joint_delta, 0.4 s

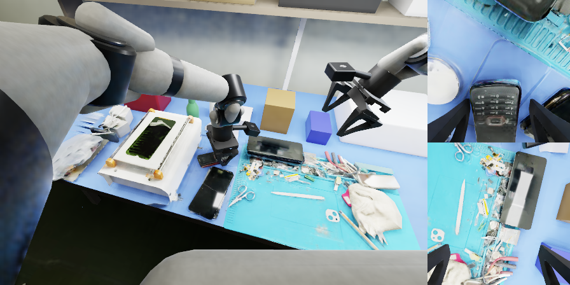R joints -17 83 2 -131 24 29 -82, 457 -228 192, -1 45 -89, 100 -1 -1, 89. L joints -79 10 -94 -70 52 53 -31, 496 36 15, 0 0 -100, -96 -28 0, 59. Torso joints 559. Base. Camera 65 60 511, 70 0 -71, 0 -100 0

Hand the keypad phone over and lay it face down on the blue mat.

L507497500505498498504491 B500500500
